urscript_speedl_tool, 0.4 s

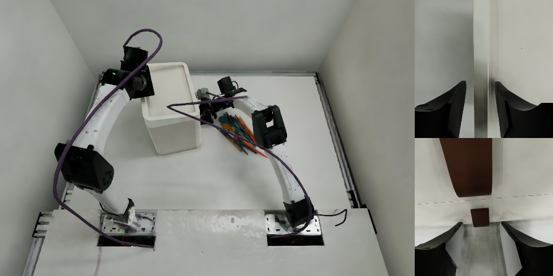R -41 928 641, -91 36 -19, -19 4 98, 46. L -240 687 591, -18 72 67, 97 1 24, 38. Camera 950, 0 87 50, 100 0 0

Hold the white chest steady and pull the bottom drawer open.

speedl(in_tool([-0.002, 0.000, 0.000, 0.00, 0.00, 0.01]), a=5) # right
rq_move(127) # right
speedl(in_tool([0.000, 0.001, -0.001, 0.01, 0.00, -0.01]), a=5) # left
rq_move(255) # left
